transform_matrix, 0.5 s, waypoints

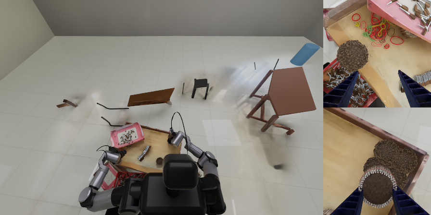R 470 -62 115, 39 11 -91, 26 -97 -1, 50. L 314 429 99, 31 3 -95, 69 -69 21, 83. Camera -54 62 1333, 62 -1 -79, -1 -100 1
right matrix: 0.882 0.259 0.395 0.470 0.234 -0.966 0.111 -0.062 0.410 -0.005 -0.912 0.115; gripper: 0.050
left matrix: 0.654 0.691 0.308 0.314 0.721 -0.693 0.025 0.429 0.231 0.206 -0.951 0.099; gripper: 0.083

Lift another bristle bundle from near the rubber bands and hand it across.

right matrix: 0.882 0.260 0.394 0.474 0.235 -0.966 0.111 -0.065 0.409 -0.005 -0.913 0.113; gripper: 0.037
left matrix: 0.645 0.707 0.291 0.300 0.649 -0.707 0.279 0.487 0.403 0.009 -0.915 0.079; gripper: 0.084
